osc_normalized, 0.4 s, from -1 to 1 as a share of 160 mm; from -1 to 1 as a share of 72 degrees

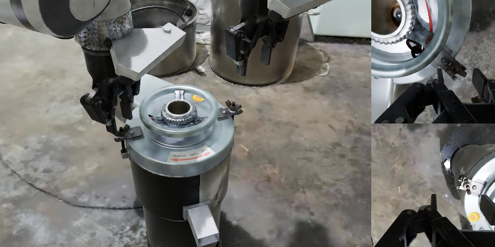R 457 -176 55, 2 0 -100, -53 85 -1, 60. L 393 84 -9, -1 0 -100, -83 57 1, 44. Camera -130 -3 428, 75 -5 -66, -8 -100 -1

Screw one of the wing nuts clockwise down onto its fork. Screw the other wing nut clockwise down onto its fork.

[0.000, 0.000, 0.000, 0.000, 0.000, 0.000, -0.36, 0.002, -0.013, -0.080, -0.002, -0.005, 0.441, -0.01]
